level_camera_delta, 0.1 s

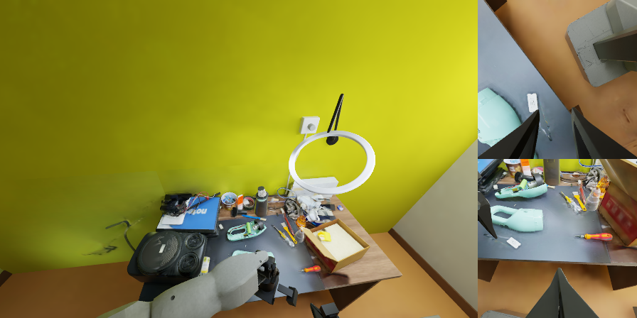R 257 738 157, -14 50 85, 99 0 16, 0. L 112 768 205, 16 98 -9, -47 -1 -88, 37. Base. Camera 870, 0 56 83, 100 0 0

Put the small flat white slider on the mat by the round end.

R500500500500500500500 L500500500500500500499 B510502498
